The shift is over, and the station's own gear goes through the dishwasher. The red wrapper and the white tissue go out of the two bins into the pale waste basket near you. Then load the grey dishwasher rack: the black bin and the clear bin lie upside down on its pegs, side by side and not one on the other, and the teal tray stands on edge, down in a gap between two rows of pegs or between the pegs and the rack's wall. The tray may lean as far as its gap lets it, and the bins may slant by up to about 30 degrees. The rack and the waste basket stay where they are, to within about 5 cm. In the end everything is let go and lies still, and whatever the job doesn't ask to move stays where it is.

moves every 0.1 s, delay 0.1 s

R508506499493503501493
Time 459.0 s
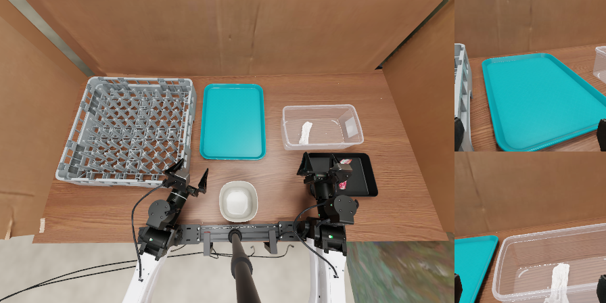C571 R581647298504502600599513496094 L474653292537513592593498463094

R517512498486507503494
R523511496483509504490
R523498496486509503493
R521496495486508503490
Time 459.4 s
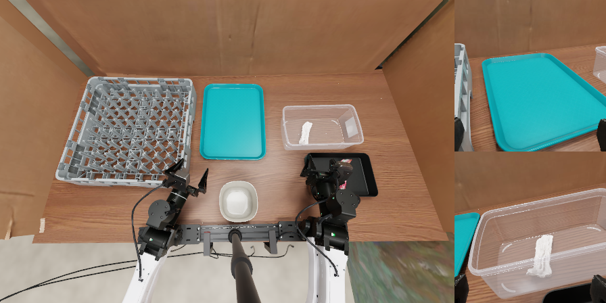C571 R587656297512522597598515484084 L474653292537513592593498463094

R521498495485508503493
R522499494485508503490
R522498494485508503493
R523499494485507503492
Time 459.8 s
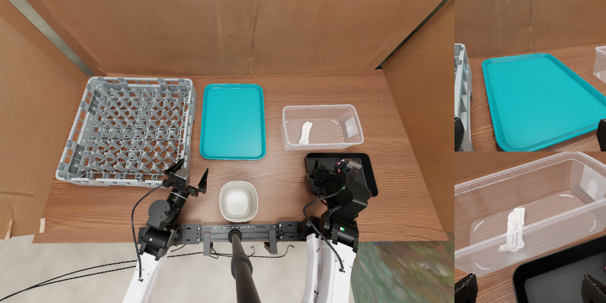C571 R595661294522545587594515469071 L474653292537513592593498463094

R524499494485507502495
R525500493484506502500
R525500493484506502500
R527499492484506502500
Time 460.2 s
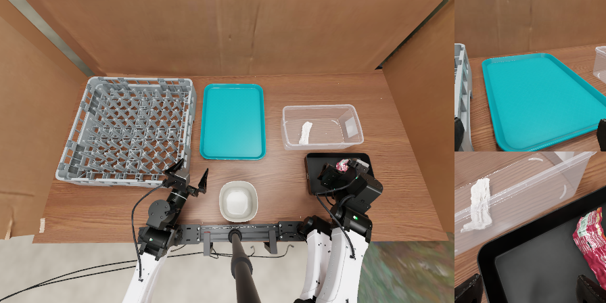C571 R603666289527565571589512455065 L474653292537513592593498463094

R528499492484506502500
R529499492485506502500
R527498493487505501500
R524497494489504499500
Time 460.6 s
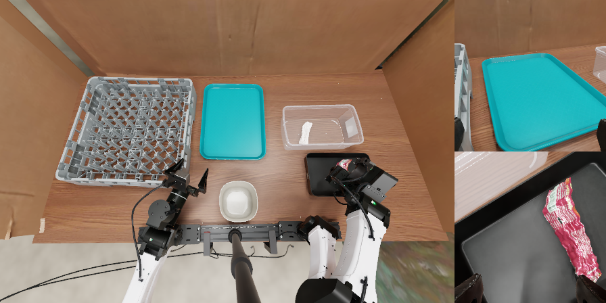C571 R610671285526581553584509446065 L474653292537513592593498463094

R517493498494502498500
R517491499496502497500
R516492499496502498500
R516494498495502499500
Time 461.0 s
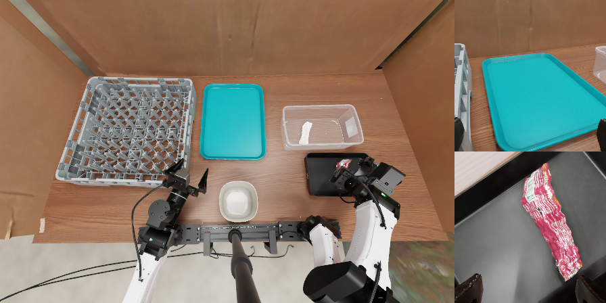C571 R614673282525587543581505442065 L474653292537513592593498463094

R515493499496502498500
R515493500497502498500
R514493500497502498500
R514493499496502499500
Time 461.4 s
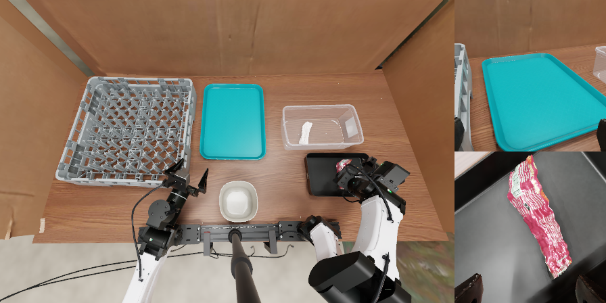C571 R617675281525589537580503440065 L474653292537513592593498463094

R513492500497501498500
R511490502499501497500
R509490503500500497500
R508490504
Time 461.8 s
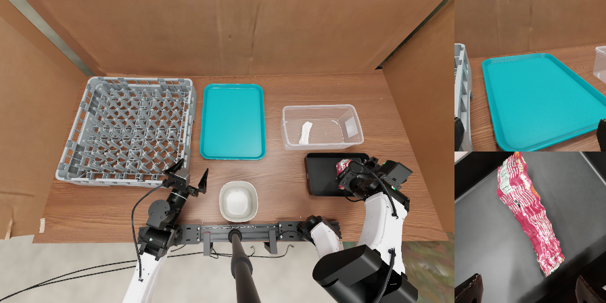C571 R618675280524591533579501439065 L474653292537513592593498463094

R508490504
R507490504
R507490504
R507490504
R507490504
R507490504
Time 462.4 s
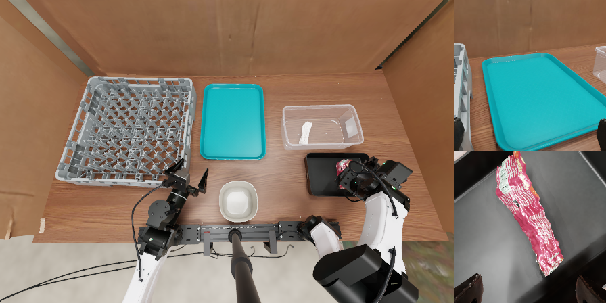C571 R619675280524591533579501439065 L474653292537513592593498463094

R506492503
R504496501
R502499500
hold
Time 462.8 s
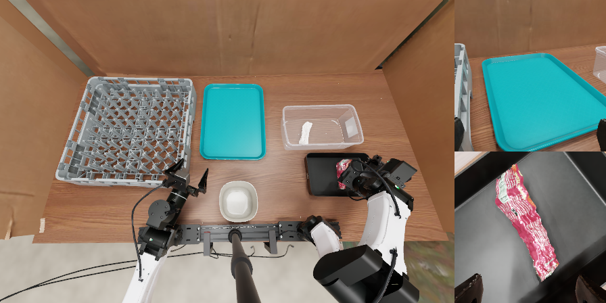C571 R620673281526590534579500439065 L474653292537513592593498463094

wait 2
R503513504500497500500
R507527508500493500500
R505535508500492501500
R498545503497491504500
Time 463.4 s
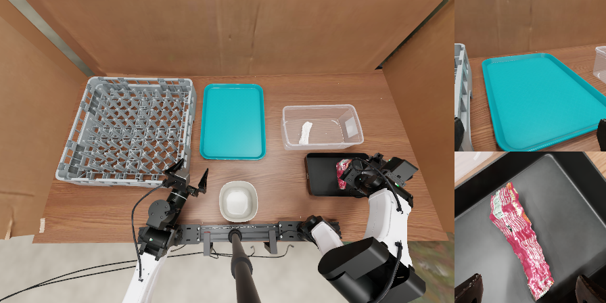C571 R625675284529589536581498441065 L474653292537513592593498463094

R496546506498491504500
R495542506499494504500
R492537503498496504500
R491528501499497504500
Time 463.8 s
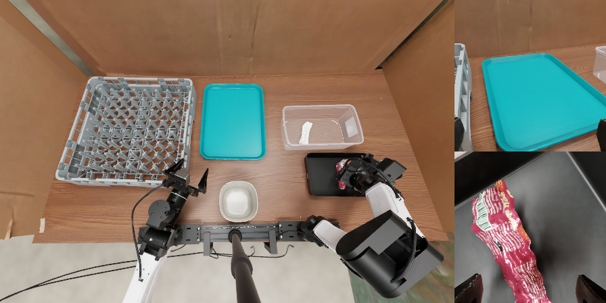C571 R628687287527589537584497446065 L474653292537513592593498463094

R491523500499498504500
R491520499499498504500
R490519499499499504500
R489516498499499504495
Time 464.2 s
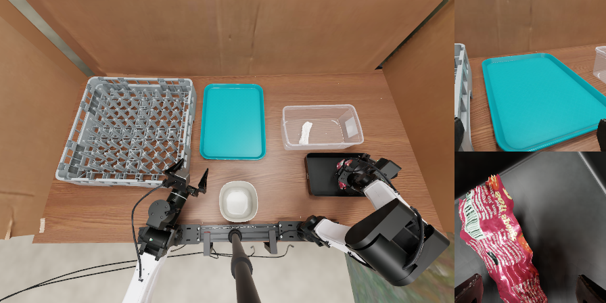C571 R629692288526589536584497446065 L474653292537513592593498463094

R488513497499499503495
R488510497500499503490
R488509497500499503490
R488509497499499503490
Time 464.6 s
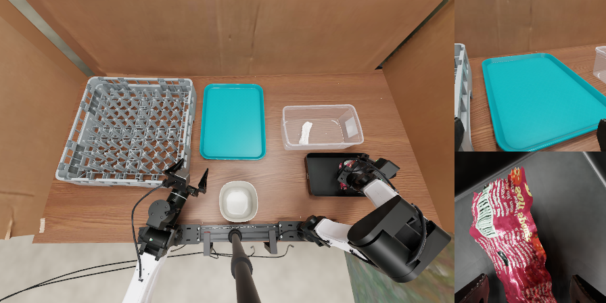C571 R629693289526590536584498446055 L474653292537513592593498463094

R488509497499499503490
R488509497499499503490
R488509497499499503490
R488509497500499503490
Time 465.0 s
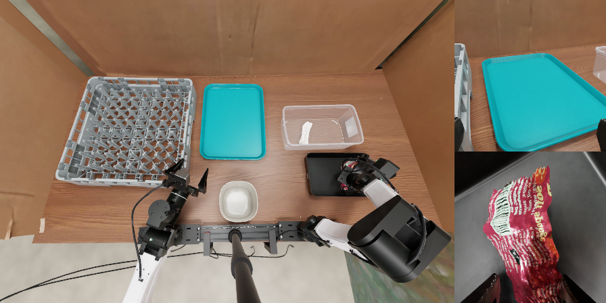C571 R629693289525590536585498447040 L474653292537513592593498463094

R491507497500499503490
R494505498500500502490
R495504498500500502490
R495504498500500502495
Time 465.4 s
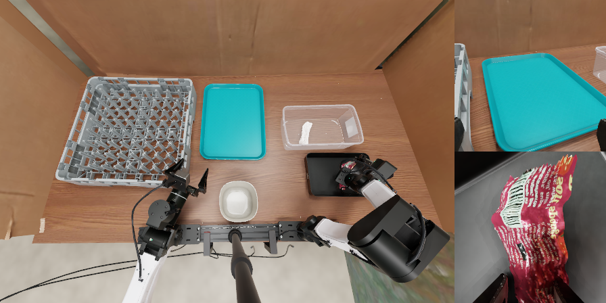C571 R628694288525590536585498447031 L474653292537513592593498463094

R495504498500500502495
R492486496500500502495
R490467493500500502505
R493449495
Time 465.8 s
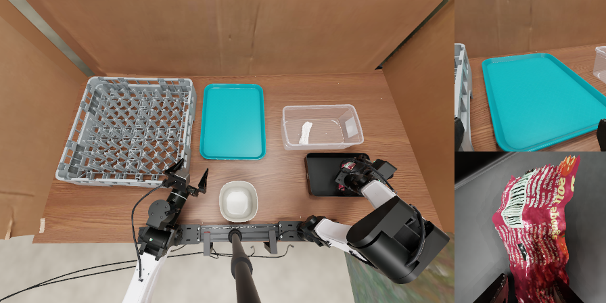C571 R625694286522592533585499447031 L474653292537513592593498463094

R503435506506500496500
R508449511507499495500
R508470510506499496500
R505486506504500498500
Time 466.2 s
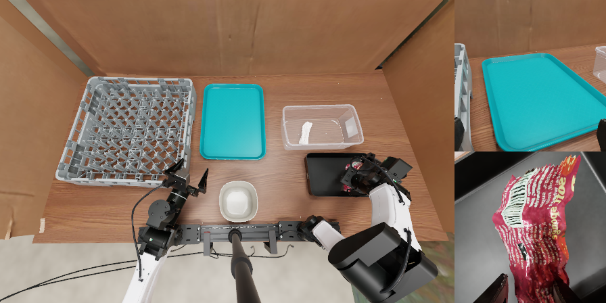C571 R623680284522592534585499447030 L474653292537513592593498463094

R503490504
R503490504503500499500
R504490504503500498500
R504490504503500498500
R503490504503499498500
R504490504503500498500
R503490504
R503490504503500499500
R504490504
R504490504503500498500
R503490505502499498500
R503490504502499498500
R504490504502500498500
R504490504503500498500
R504490504503500498500
R504490504
R504490504
R504490504
R504490504
R503492504
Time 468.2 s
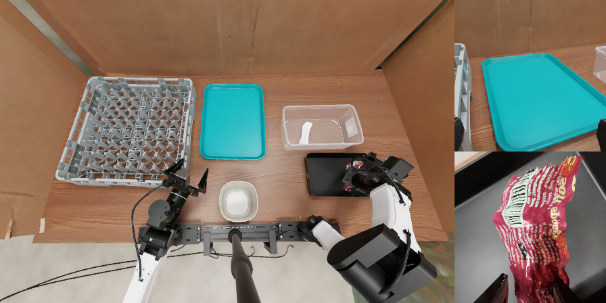C571 R623679285522591535585500447030 L474653292537513592593498463094

R502495502
R501497501
R501497501
R487492501498496500500
R472487501496492500500
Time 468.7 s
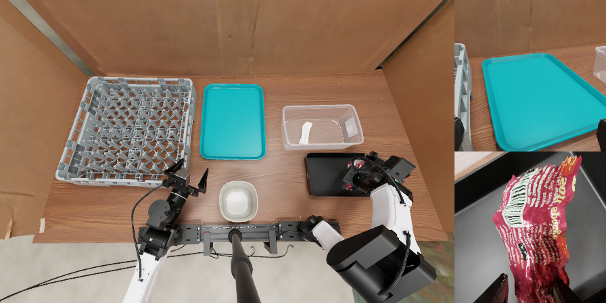C571 R623678285522591536585500448030 L474653292537513592593498463094

R465483503495489499500
R477486504497492498500
R478488501496493498500
R472488498494493499500
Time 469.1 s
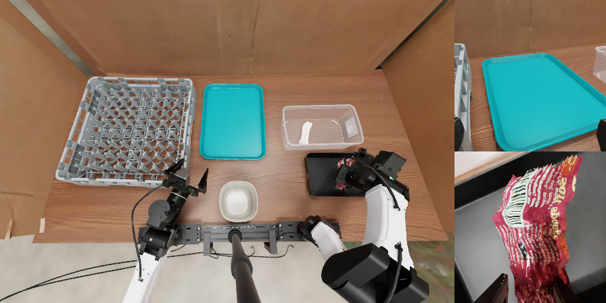C571 R612674285516593534591499459030 L474653292537513592593498463094

R465486498494491498500
R478488500497494497500
R478489498496495498500
R473489495494493498500
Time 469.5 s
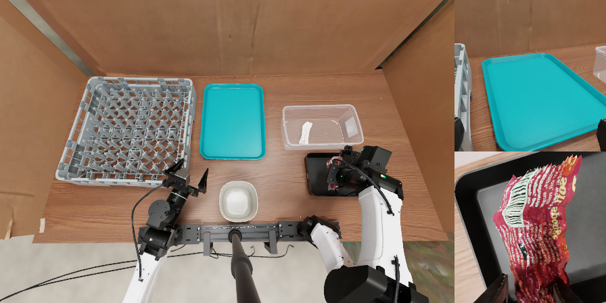C571 R601670284511595530596498471030 L474653292537513592593498463094

R467486496494491499500
R479489499497495498500
R479489498497495498500
R473489495496493498500
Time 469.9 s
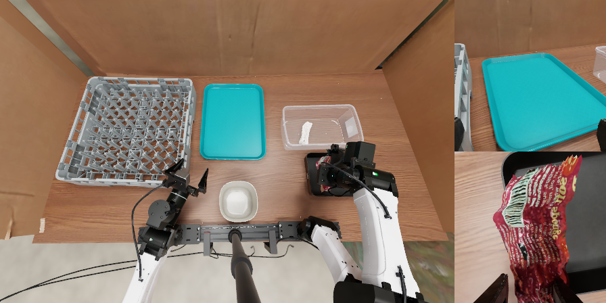C571 R590666283507597525598497483030 L474653292537513592593498463094

R467486495496491499500
R467485496497492499500
R466485495497492499500
R468487495497493499500
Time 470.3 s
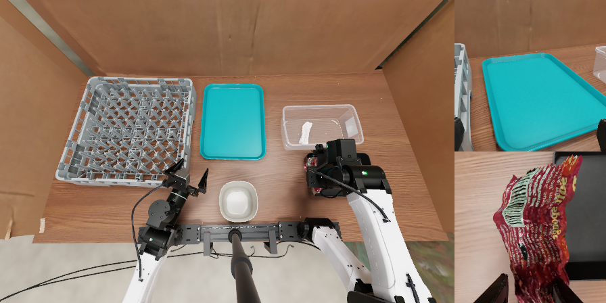C571 R577662280503598521600498498030 L474653292537513592593498463094

R468487494496493499500
R467488493496493498500
R468488493497493498500
R468488492497493498500
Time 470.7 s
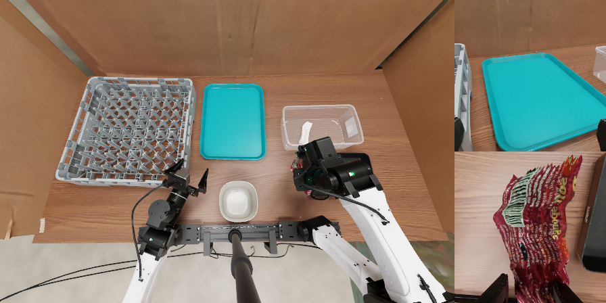C571 R564657277499599517599499513030 L474653292537513592593498463094

R467488491497493498500
R466489492497492498500
R466490491497492498500
R464491490497492498500
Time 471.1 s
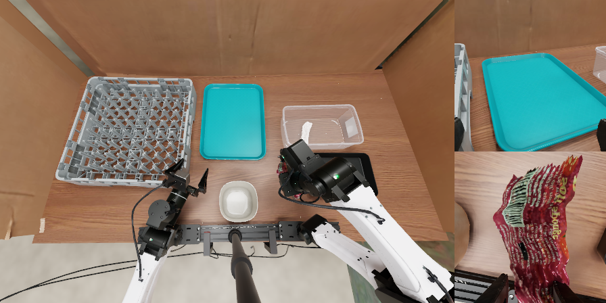C571 R552652273497599513596500527030 L474653292537513592593498463094

R463492488497492498500
R475496492497496498500
R474498491497496498500
R469498489496494497500
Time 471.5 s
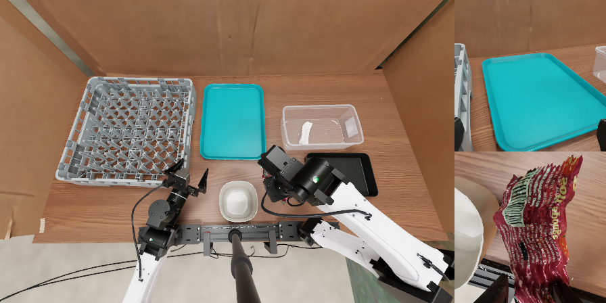C571 R541649269496599509592500538030 L474653292537513592593498463094

R462498487496491497500
R473500491497494497500
R473503489496495497500
R469505486496493497500
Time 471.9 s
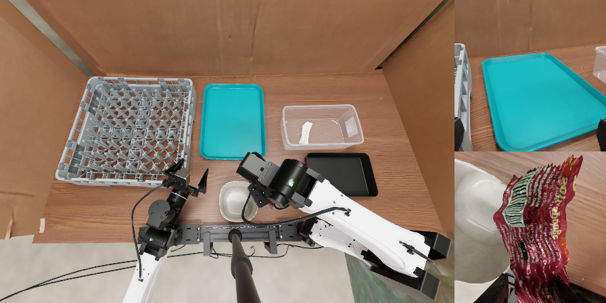C571 R530648266497600506588500548030 L474653292537513592593498463094

R462507483495491496500
R473506487496494496500
R477515489497496497500
R478525489497496497500
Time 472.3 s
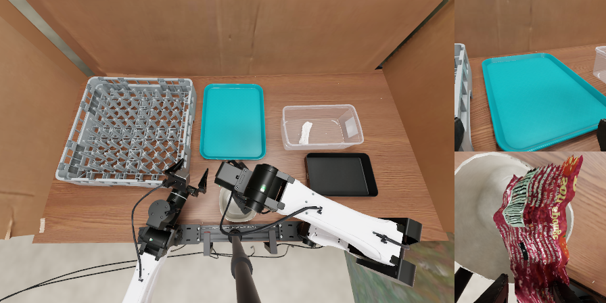C571 R520649261499600501583500556030 L474653292537513592593498463094

R481525490498496497500
R492535493498498496500
R501544496498500495500
R506548496498501494500
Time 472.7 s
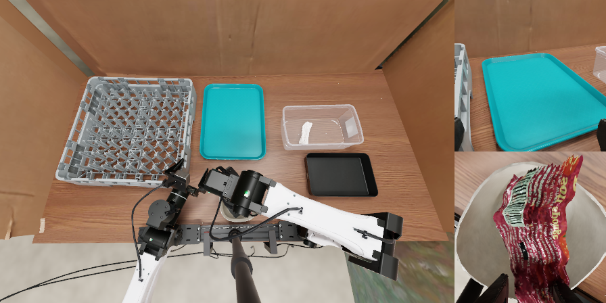C571 R513656259497600500580502560030 L474653292537513592593498463094

R508550496498501494500
R508551495498501494500
R509539495498501494500
R509533495498501494500
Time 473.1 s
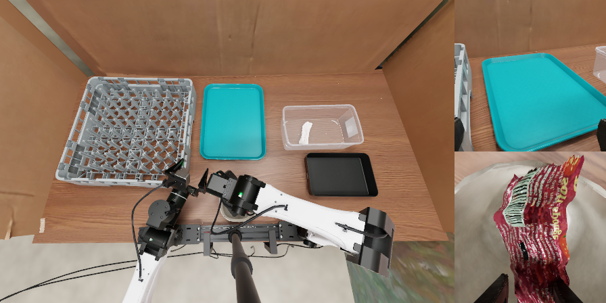C571 R513669259498600500580502560030 L474653292537513592593498463094

R507531496499500495500
R508526496499500495525
R510520496499500494525
R508513496499500496513
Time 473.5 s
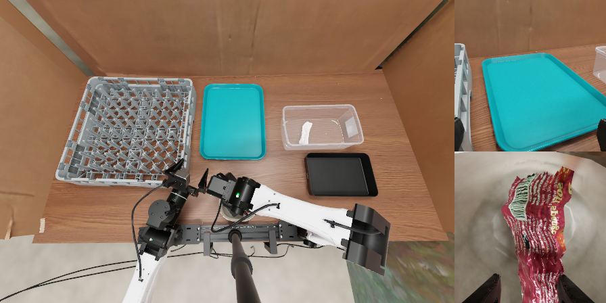C571 R513675259499600499580502560047 L474653292537513592593498463094

R507512497500500496500
R507512497500500496500
R507512497500500496500
R508489496499500496500
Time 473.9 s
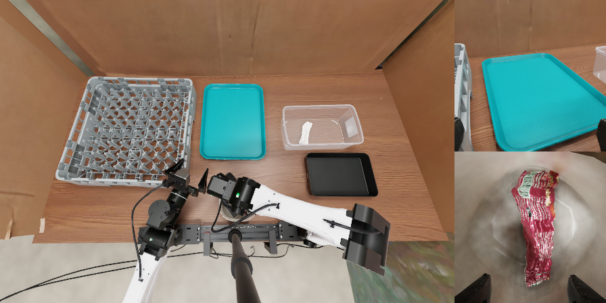C571 R513675259498600499580502560053 L474653292537513592593498463094

R508466496499500495500
R501445499
R492436503503500503500
R494458502503500504500
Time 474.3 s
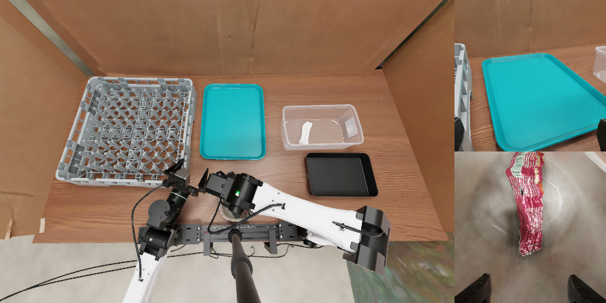C571 R515663258505600497580498559053 L474653292537513592593498463094

R496481501502500503500
R501497500
hold
hold
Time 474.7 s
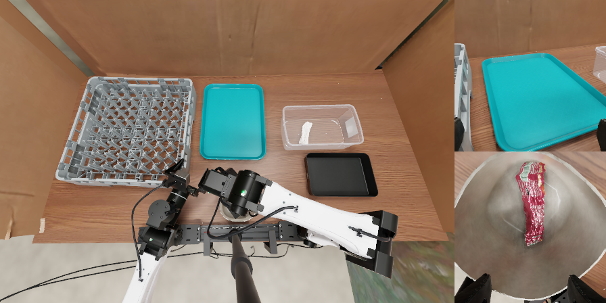C571 R514655259501600498581500559053 L474653292537513592593498463094

hold
R510500511501505499500
R519499523501509499500
R527499532501512498500
R523500524501509498500
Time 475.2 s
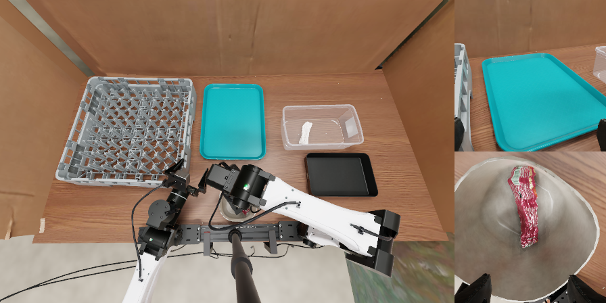C571 R517655263501600498584500554053 L474653292537513592593498463094

R525502523501508498505
R529503526501510497505
R535503531501512497500
R529505522500508496500
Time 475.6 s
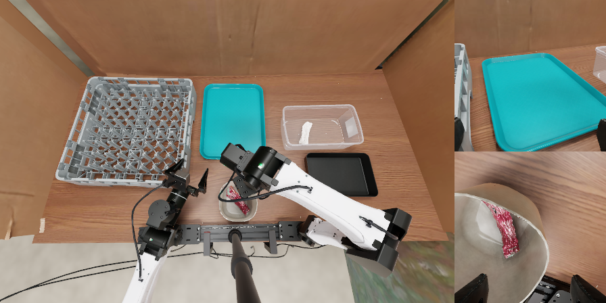C571 R523654272500600499591501541058 L474653292537513592593498463094

R530506521500507496500
R532506523500509496500
R537507528501511496500
R529507520500508496500
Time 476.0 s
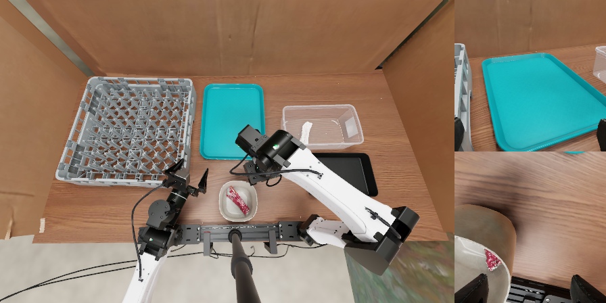C571 R531653281500600499596500529058 L474653292537513592593498463094

R529507520500507496505
R530508523500508496505
R535508529500511496500
R526508522500508496500
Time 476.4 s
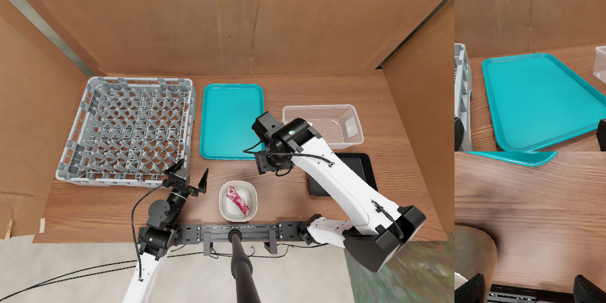C571 R541654289501600499599499517062 L474653292537513592593498463094

R525507525501507497500
R527505529502509497500
R533506534502511498500
R525506527501508497500
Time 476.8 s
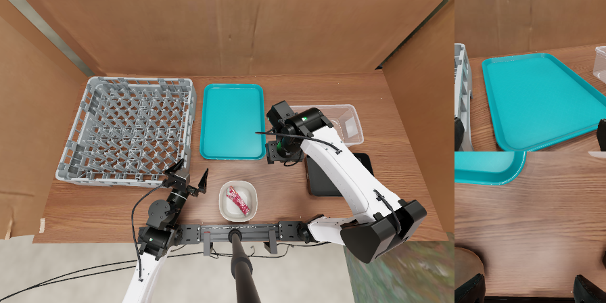C571 R549655296502600499600498505062 L474653292537513592593498463094

R526506526502507498500
R529506528502508498500
R534507532502511498500
R526507525501508498500
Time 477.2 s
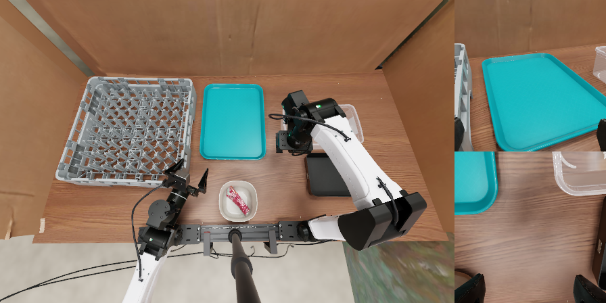C571 R558655305502600501600498493062 L474653292537513592593498463094

R526508524501508498500
R529508527502509498500
R535510532502511499500
R528510523501508498500
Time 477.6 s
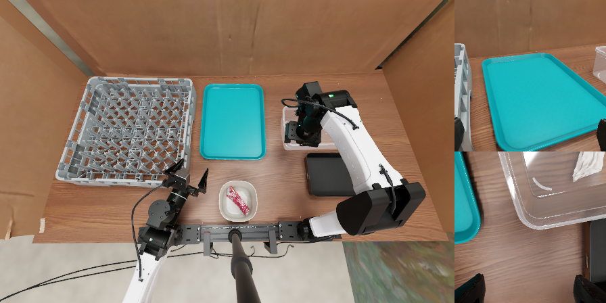C571 R567656313502600503598498481062 L474653292537513592593498463094

R527511522501507499500
R530511525502509499500
R534512529502510499500
R527512522500508499500
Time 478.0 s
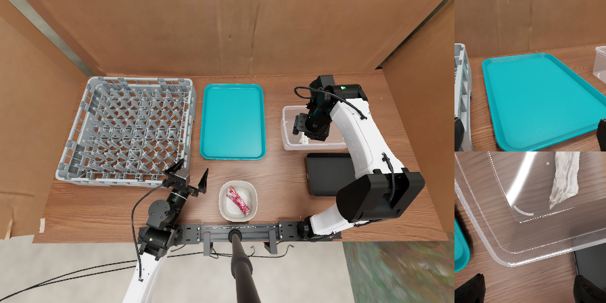C571 R576658321502600505595499470062 L474653292537513592593498463094

R522512519500507499500
R520511518501506499500
R520512517501506499500
R519512514500506499500
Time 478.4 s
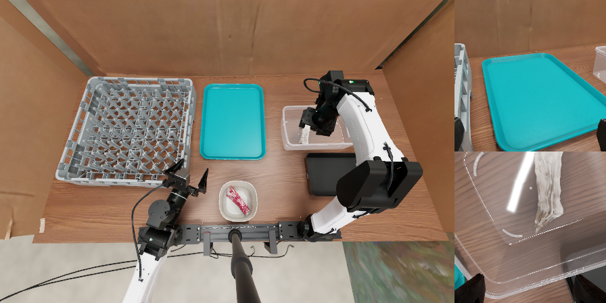C571 R582660326503600506593500463062 L474653292537513592593498463094

R515511511500505499500
R513510510500505499500
R512509509500505499500
R512509509500505499500
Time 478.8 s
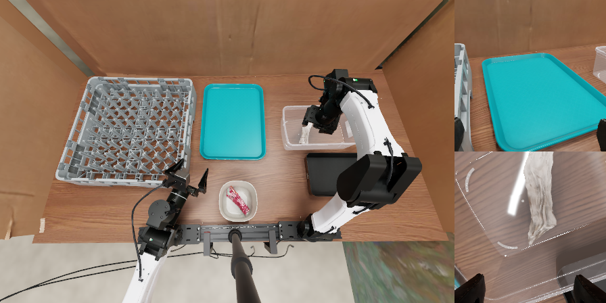C571 R586661329503600507591500459062 L474653292537513592593498463094

R512509509500504499500
R512509509500504499500
R510509507500504499500
R508509505499503499500
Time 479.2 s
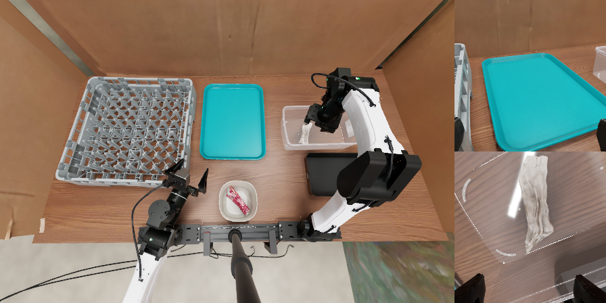C571 R588662331503600507590500457062 L474653292537513592593498463094

R506508504
R506508504
R506508503
R505508502
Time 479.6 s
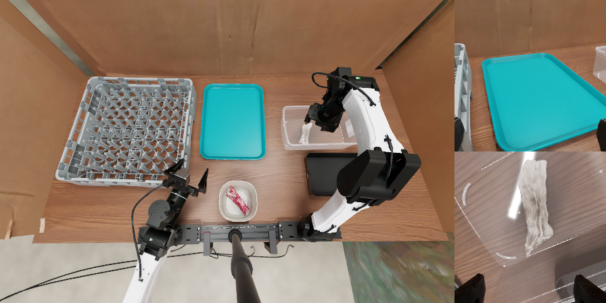C571 R589662332503600508590500457062 L474653292537513592593498463094

R505507502
R505508502
R505508502
R505508501
R505508501
R505508501
R505508501
R505508501
R505507501
R505506501
R505506501
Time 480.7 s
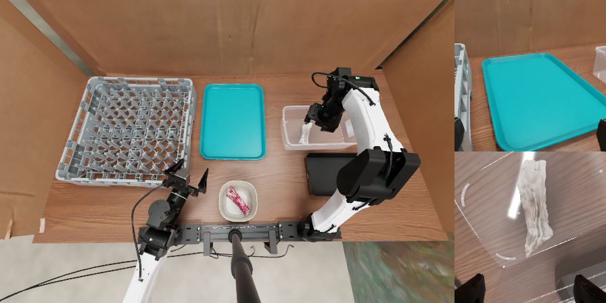C571 R589663332503600507590500456062 L474653292537513592593498463094

R504505501
R502503501
hold
hold
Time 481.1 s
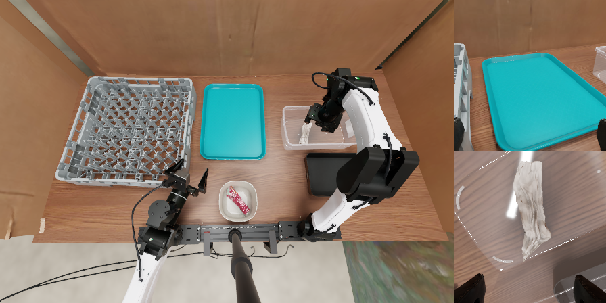C571 R590664332504600506589499455062 L474653292537513592593498463094

hold
R501515501
R502530502
R502544496
R502550491495500501500
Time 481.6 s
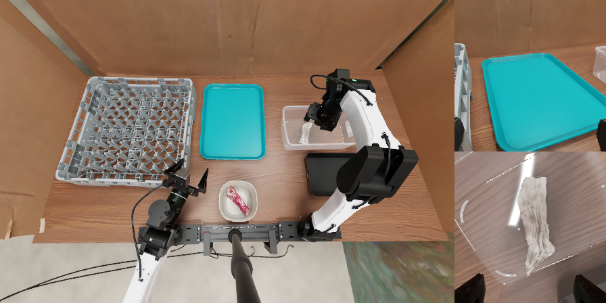C571 R590668336505599511589501455062 L474653292537513592593498463094

R502550491495500501500
R501544491495500501500
R500541490495499501500
R500539491496499501500
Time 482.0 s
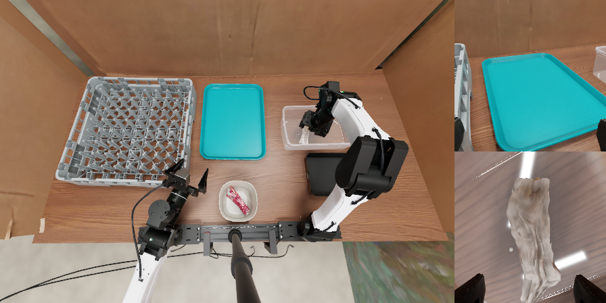C571 R591683336504599510589501454062 L474653292537513592593498463094

R500532490496499501500
R500526489496499501500
R499520490496499501500
R499518491496499501500
